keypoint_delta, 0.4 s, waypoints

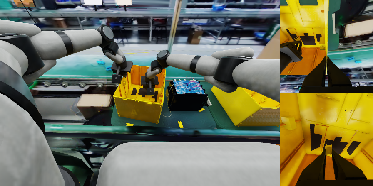R 58 488 502, 1 99 13, -100 1 0, 16. L -86 381 510, 7 95 29, -98 0 22, 3. Base. Camera 537, 0 72 70, 100 0 0

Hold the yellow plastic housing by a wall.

R502516498493500500507500500 L500500500504500498495500500 B499500500
